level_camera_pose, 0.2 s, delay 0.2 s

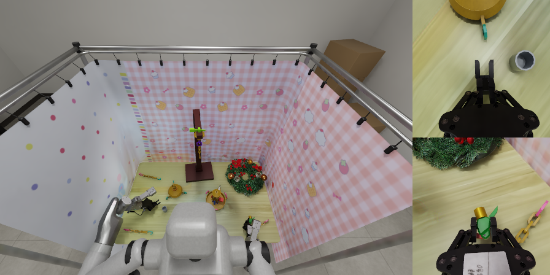R 291 1123 332, 25 43 87, 95 4 -30, 20. L -344 1119 439, 43 83 37, 64 1 -77, 8. Camera 1173, 1 72 69, 100 -1 0
R573781333525543587595504470020 L414780360543583537564501423008

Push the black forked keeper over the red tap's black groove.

R571779337522538590597505474007 L414780360543583537564501423000
